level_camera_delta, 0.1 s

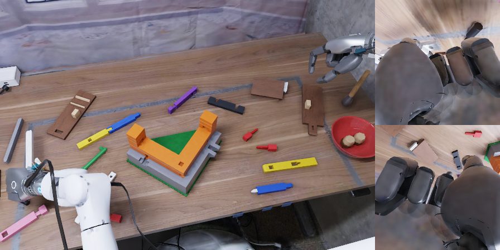R 365 616 588, -34 93 -13, 19 -7 -98, 29, tips -31 -138 248, -31 -178 250, -8 -135 151, 11 -139 143, 32 -146 135. L -484 827 398, -21 78 58, -93 1 -36, 15, tips -19 155 237, -19 177 238, 0 141 147, 18 145 139, 35 150 128. Camera 883, 0 83 56, 100 0 0

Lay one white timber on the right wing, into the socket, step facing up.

R500500500500500500501 L497488531507502500485t500500500
